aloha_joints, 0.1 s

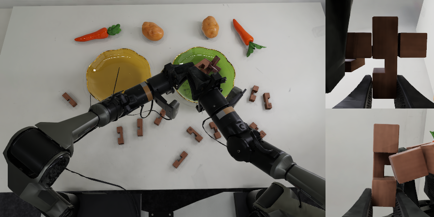R joints 41 70 -33 28 -30 79, 318 -86 288, 88 46 -9, -17 14 -97, 18. L joints -36 105 -57 36 -49 64, 357 -84 244, 47 -88 -1, 0 1 -100, 18. Camera 0 0 850, 37 -1 -93, -2 -100 0
[-0.627, 1.841, -0.998, 0.627, -0.857, 1.124, 0.18, 0.709, 1.214, -0.572, 0.488, -0.519, 1.375, 0.18]

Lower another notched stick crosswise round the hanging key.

[-0.626, 1.840, -0.996, 0.618, -0.859, 1.129, 0.02, 0.738, 1.221, -0.524, 0.479, -0.591, 1.285, 0.04]
